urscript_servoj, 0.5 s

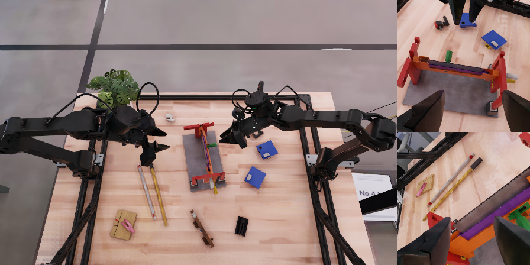R joints -25 83 47 0 -34 22, 78 -66 184, -22 85 -48, 78 -14 -61, 33. L joints 5 64 61 -38 -4 -13, 30 129 273, 11 -76 -63, -96 -26 14, 45. Camera -303 8 1029, 43 1 -90, 1 -100 -1
servoj([-0.4362, 1.4407, 0.8127, 0.0022, -0.6011, 0.3838]) # right
rq_move(149) # right
servoj([0.0872, 1.1131, 1.0626, -0.6552, -0.0661, -0.2302]) # left
rq_move(112) # left

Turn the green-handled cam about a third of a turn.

servoj([-0.6387, 1.8393, 0.6956, 0.4786, -0.9549, 0.6151]) # right
rq_move(150) # right
servoj([0.1105, 0.9431, 0.9238, -0.5667, 0.0134, 0.0147]) # left
rq_move(110) # left
